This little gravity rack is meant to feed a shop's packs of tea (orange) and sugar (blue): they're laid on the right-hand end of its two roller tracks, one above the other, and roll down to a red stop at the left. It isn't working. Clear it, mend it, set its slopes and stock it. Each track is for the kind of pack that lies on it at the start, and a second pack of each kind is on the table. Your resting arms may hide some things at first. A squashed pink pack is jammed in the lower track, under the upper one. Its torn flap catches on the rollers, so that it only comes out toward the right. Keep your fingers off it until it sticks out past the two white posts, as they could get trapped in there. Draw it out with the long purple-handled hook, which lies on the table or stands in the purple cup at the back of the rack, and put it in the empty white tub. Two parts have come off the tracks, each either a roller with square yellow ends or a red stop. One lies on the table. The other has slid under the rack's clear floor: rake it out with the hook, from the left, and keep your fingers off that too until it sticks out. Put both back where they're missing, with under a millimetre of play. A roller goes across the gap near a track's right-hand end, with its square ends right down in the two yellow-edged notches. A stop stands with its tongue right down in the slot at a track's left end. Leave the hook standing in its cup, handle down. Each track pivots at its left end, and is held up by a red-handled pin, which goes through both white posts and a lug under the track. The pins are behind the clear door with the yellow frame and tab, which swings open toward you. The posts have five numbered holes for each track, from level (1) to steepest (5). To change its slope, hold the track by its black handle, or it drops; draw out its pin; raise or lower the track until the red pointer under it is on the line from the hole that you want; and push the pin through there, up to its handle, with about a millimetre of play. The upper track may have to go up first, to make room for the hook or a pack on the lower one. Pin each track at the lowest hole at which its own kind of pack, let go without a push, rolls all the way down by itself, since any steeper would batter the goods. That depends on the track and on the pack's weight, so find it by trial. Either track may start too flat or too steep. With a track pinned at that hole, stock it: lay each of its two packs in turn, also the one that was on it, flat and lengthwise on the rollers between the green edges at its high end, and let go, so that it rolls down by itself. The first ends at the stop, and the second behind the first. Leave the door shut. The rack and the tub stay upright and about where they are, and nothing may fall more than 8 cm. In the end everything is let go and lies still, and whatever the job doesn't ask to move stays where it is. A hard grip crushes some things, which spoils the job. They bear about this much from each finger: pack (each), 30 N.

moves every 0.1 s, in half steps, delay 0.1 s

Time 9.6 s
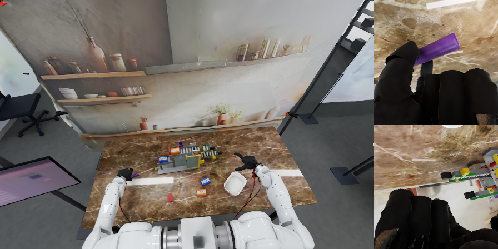C549 R587772393419558509489500401096e617725278 L387799380530594513455502589018e397728268

L449502462500490500490
L442500477
L441498487
L450498492
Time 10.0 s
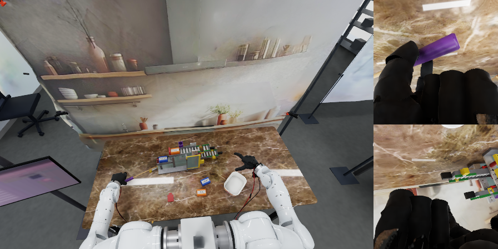C549 R587772393419558509489500401096e617725278 L378799374530594515450502587018e395725263

L464498495
L472496496
L484496499
L492496501
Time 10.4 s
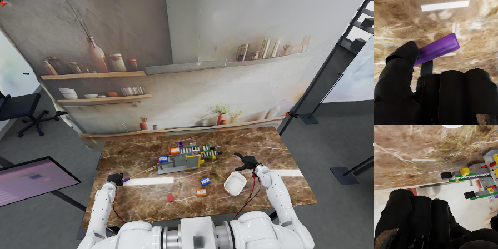C549 R587772393419558509489500401096e617725278 L372799373529594515450502587018e394724264

L496496502
L496498500
L496498500
L496498500
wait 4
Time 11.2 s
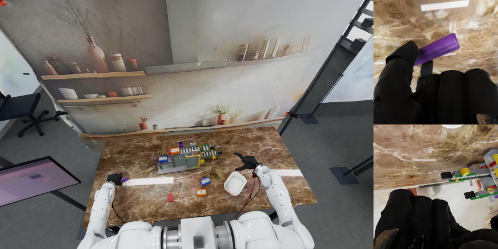C549 R587772393419558509489500401096e617725278 L371799373529594515450502586018e394724264

hold
L498476500
L494452500
L494454500
L498470498
L504490472498508500490
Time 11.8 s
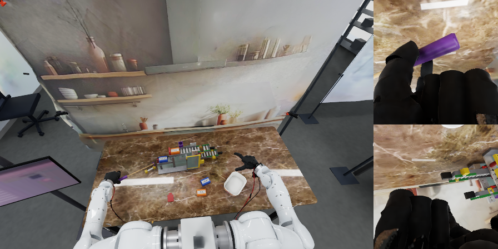C549 R587772393419558509489500401096e617725278 L370792373529594516450501586018e392721262

L506496448500516500490
L539514435498524498490
L571526435498530498490
L604534448498534496490
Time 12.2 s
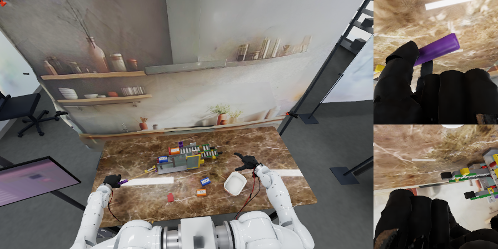C549 R587772393419558509489500401096e617725278 L373790366531594513459501591018e389716256

L620538457498532498490
L590540473498522498490
L556544482498512496490
L523536494
